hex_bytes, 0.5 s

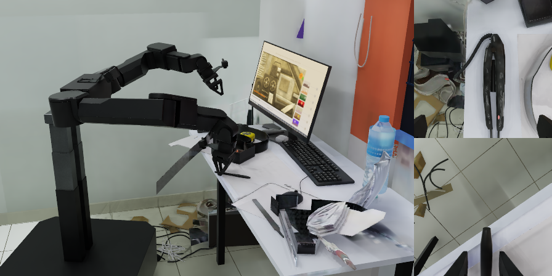R 54 712 1584, -14 99 7, 39 -1 92, 23. L 54 523 2086, 52 84 17, 25 4 -97, 84. Camera 725, 0 34 94, 100 0 0

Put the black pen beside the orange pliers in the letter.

7FF7F97D580F7F0829FFF800800800800800800271
